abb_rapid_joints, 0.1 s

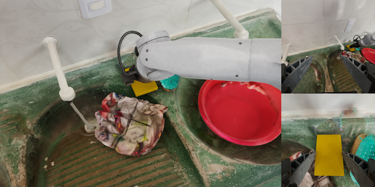R joints -3 -54 -18 -84 141 25 -53, 544 -138 29, 40 -1 -92, -3 -100 0, 68. L joints 3 26 -28 -137 -117 51 10, 357 288 335, 78 -25 -58, -29 -96 2, 83. Camera 114 36 729, 47 -19 -86, -37 -93 0
T_ROB_R: MoveAbsJ [-2.6,-54.2,-17.9,-84.5,141.2,24.8,-53.1], vmax, fine, tool0;
T_ROB_R: g_MoveTo 68.0;
T_ROB_L: MoveAbsJ [3.1,26.4,-28.5,-136.5,-117.4,51.2,10.1], vmax, fine, tool0;
T_ROB_L: g_MoveTo 82.6;

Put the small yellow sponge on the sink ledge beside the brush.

T_ROB_R: MoveAbsJ [-3.7,-54.1,-16.6,-84.1,140.8,25.5,-53.4], vmax, fine, tool0;
T_ROB_R: g_MoveTo 74.7;
